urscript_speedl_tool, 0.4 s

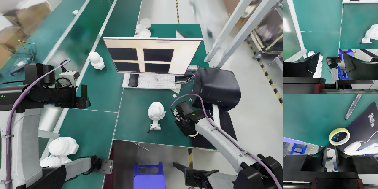R 249 719 109, 14 99 7, 84 -16 52, 30. L -322 472 206, 6 89 46, 99 -2 -11, 87. Camera 782, -5 89 46, 100 5 0

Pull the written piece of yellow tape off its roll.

speedl(in_tool([-0.007, -0.001, 0.034, 0.00, 0.00, 0.00]), a=5) # right
rq_move(167) # right
speedl(in_tool([0.000, 0.000, 0.000, 0.00, 0.00, 0.00]), a=5) # left
rq_move(0) # left
